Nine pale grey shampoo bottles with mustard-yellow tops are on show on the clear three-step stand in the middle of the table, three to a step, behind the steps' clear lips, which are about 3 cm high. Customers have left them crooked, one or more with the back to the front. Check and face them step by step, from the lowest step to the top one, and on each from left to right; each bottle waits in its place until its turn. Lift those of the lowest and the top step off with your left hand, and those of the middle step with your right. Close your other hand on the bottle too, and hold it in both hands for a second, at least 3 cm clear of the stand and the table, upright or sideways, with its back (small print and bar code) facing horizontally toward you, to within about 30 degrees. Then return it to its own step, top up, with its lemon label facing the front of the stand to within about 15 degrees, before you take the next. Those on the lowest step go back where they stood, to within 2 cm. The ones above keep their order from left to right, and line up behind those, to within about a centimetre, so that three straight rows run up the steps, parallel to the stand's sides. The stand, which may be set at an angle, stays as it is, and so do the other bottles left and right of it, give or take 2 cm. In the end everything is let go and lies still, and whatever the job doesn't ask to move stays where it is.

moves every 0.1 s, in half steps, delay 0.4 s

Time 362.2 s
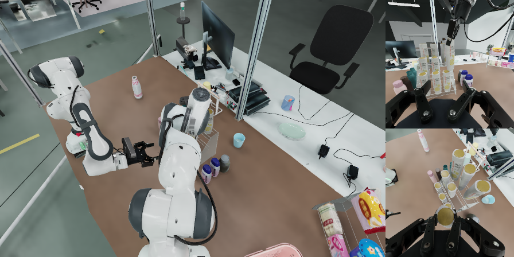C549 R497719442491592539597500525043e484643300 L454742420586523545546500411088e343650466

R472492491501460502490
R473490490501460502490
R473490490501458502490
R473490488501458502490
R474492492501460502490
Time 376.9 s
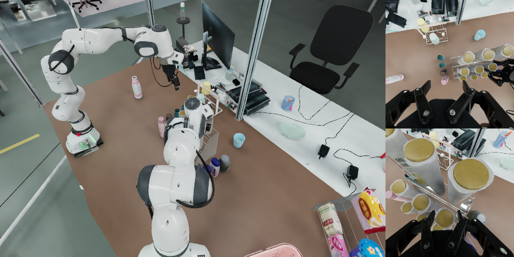C549 R508746459513591538595499469065e484650323 L471705506513599507550499414088e343646493

R459488483521510493524
R435490477526510490521
R430494473524510489512
R454498486518508492500
R452504487516508492500 L501500502502500499478
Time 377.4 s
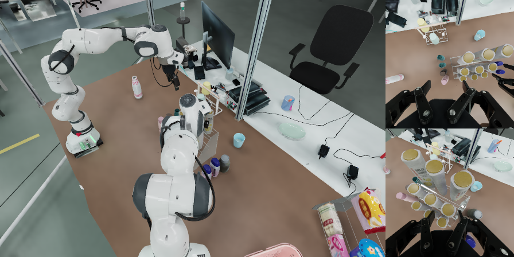C549 R505734455515590542594500467068e484646313 L471705506513599507550499414088e343646493

R445498486518510492500 L503500501502500499478
R443498482518508492500 L503500501502500499481
R447504480518508492500 L509502496504498494490
R449506486520510491500 L515504493507496490500
R447506485519508489500 L513506490507496490500
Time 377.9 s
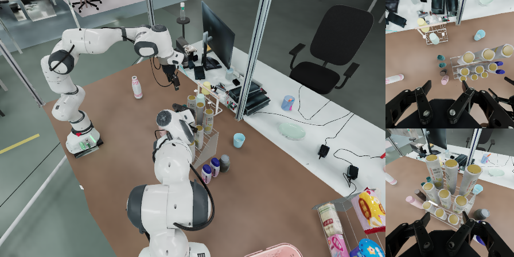C549 R488733451526577558591499460088e482644305 L471705506513599507550499414081e343646493

R446508483517510490500 L517506488507494490500
R449508484519510489500 L527504487509494487500
R447512485517508490500 L527508483508496490500
R442514485517508490500 L528510480508494490500
R446512487519510489500 L535508486509492487500
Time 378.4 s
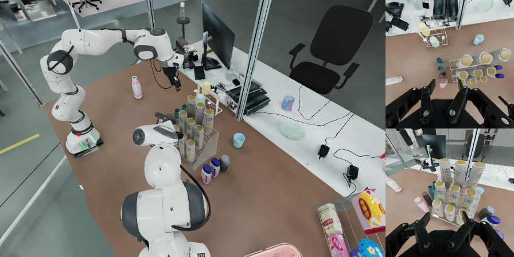C549 R473735447536565567589500454088e479643302 L474705504518598511553500415066e342646493

R446512487519510489500 L532506483509494487500
R442514485517510488500 L530510480508496490500
R451510489515508489500 L531506486508494490500
R451510489516508491500 L531506486508494490500
R471508494510506493500 L519504489506498495500
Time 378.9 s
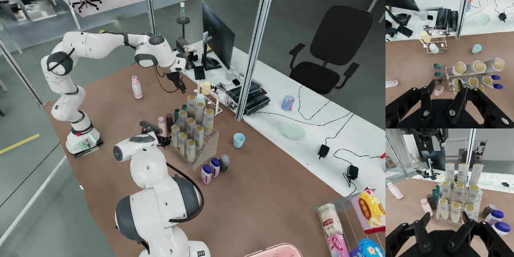C549 R458738443546550574585500447088e475644304 L482707500527594519558500418066e344646491

R481502498510504493500 L515502493505498496500
R481502498510504493500 L514500496506496493500
R474504492512506492500 L516502492507496492500
R479504492508506494500 L511504491506498493500
R488500499506504495500 L509502496505498496500
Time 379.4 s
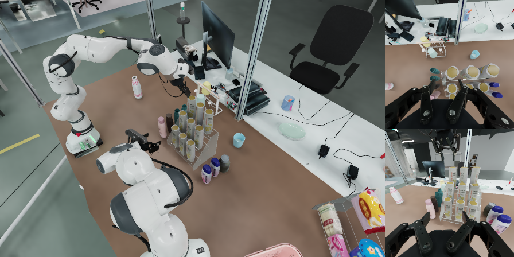C549 R446741440553537576582500443088e469646311 L489709497533591526561501420066e347647489

R490500498506504495500 L505500497
R489500496508504494500 L507502497503498497500
R487502495508504494500 L509500496504498494500
R489500496508504494500 L509502496506498493500
R496498500505504496500 L503502497
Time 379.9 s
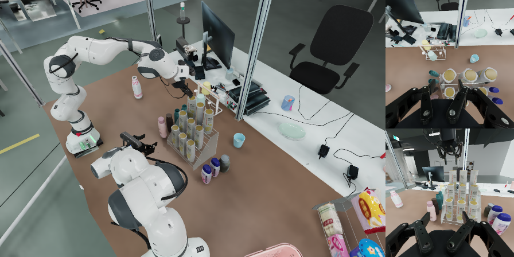C549 R442742439558529576580500440088e466649315 L492709495537588530563501422066e348648488

hold
hold
hold
hold
hold
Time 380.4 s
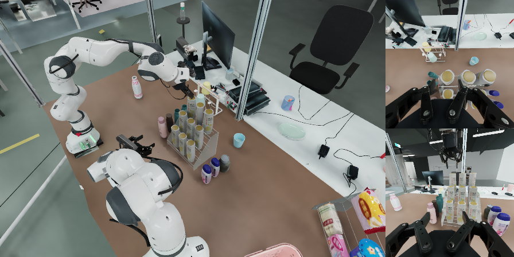C549 R439742438560522576578500438088e463651319 L493709494539586533564501423066e348648488

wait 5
L506514504
L510526508
L517540514
L519540513
L516534510
L512524508
L510518507
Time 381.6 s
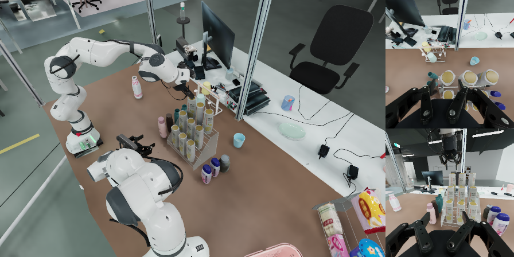C549 R439742438561522576578500438088e463651319 L494713496539586533564501423066e349648488

L510516507
L510516507
L510514507
L507512506
L506510504
